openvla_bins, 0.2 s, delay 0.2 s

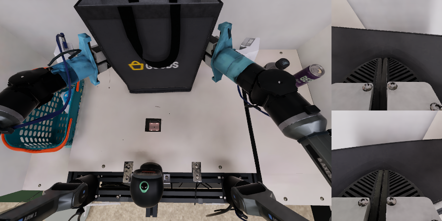R 110 -209 418, -42 -69 59, 20 57 80, 0. L -171 -192 445, 56 -59 58, 27 -54 -80, 0. Camera 583, -1 -28 -96

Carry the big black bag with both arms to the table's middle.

133 128 129 126 126 126 0 119 123 128 127 129 126 0
